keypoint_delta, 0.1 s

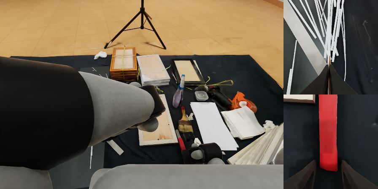R 241 727 268, -5 96 28, 99 1 14, 37. L -194 685 403, -15 81 57, 97 -1 26, 2. Base. Camera 749, 1 71 70, 100 -1 0

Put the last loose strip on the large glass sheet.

R500500500496500500504500501 L468500483495501496503501499 B500500500
